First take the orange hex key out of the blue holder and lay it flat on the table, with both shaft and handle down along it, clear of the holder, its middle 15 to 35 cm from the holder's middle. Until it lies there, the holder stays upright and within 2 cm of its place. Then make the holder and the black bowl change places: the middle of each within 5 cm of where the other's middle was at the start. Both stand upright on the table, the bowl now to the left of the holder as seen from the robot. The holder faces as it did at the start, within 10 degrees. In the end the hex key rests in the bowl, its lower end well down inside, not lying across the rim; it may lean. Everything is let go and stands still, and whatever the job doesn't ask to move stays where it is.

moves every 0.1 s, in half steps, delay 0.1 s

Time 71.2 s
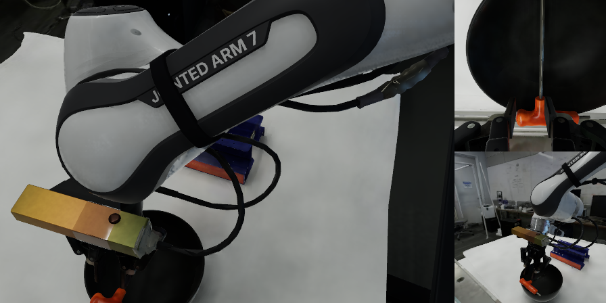C552 R463640300488591461597501475033e578527309

R577354525
R585374512
R594396502
R579438497
R564470495
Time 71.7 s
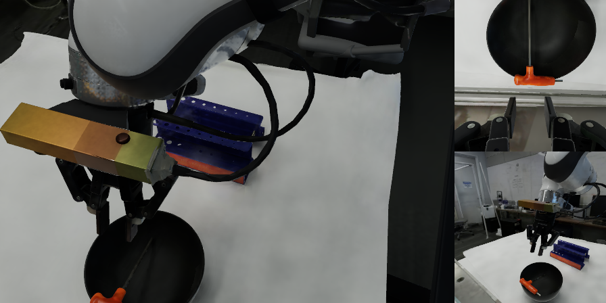C552 R469616304488591461597502475033e589519312

R548492496
R539502496501502494500
R533502496
R530500497
R529496496
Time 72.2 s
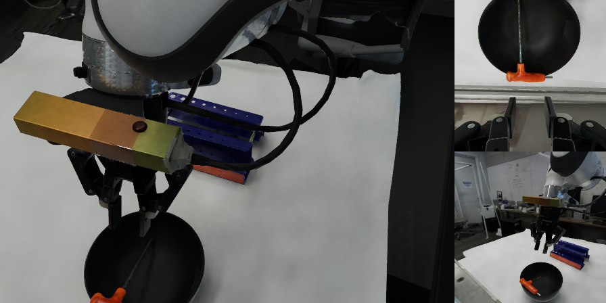C552 R473614304488591460597501475033e593517313

R529496496
R527496495
R527496495
R527496495
R527496495
R527496495
R526496497
R521494499
R513494500
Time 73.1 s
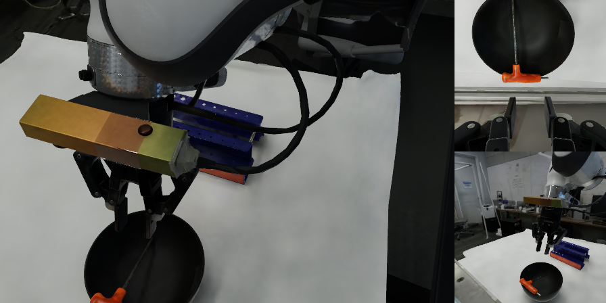C552 R475614304489591461597500474033e594516312

R508496502
R504498502
R504500502
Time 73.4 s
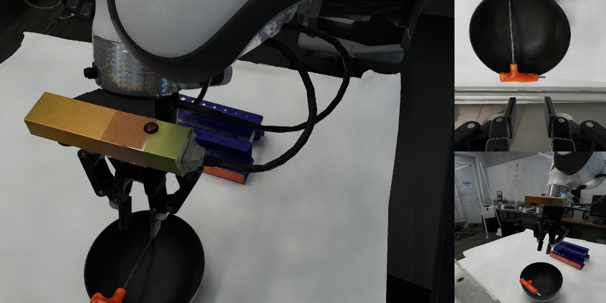C552 R476614304489591461597500474033e596515313

done
